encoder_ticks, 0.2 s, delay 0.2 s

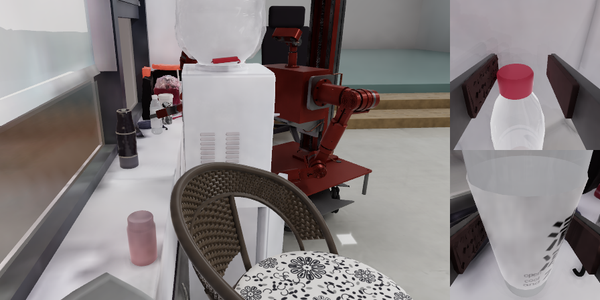R joints 7 70 -33 -91 51 114 139, 451 -571 495, 34 -88 -34, -93 -36 0, 61. L joints -94 -110 125 -60 -77 -72 77, 545 294 258, 85 52 -10, 52 -85 0, 44. Camera 1178 1181 969, -53 -78 -34, -83 56 0
2123,2842,1673,1015,2626,3346,3628,61,981,791,3468,1361,1171,1231,2925,44

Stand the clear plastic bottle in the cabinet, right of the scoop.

2123,2842,1673,1015,2626,3346,3628,42,968,814,3528,1379,1195,1164,2688,44
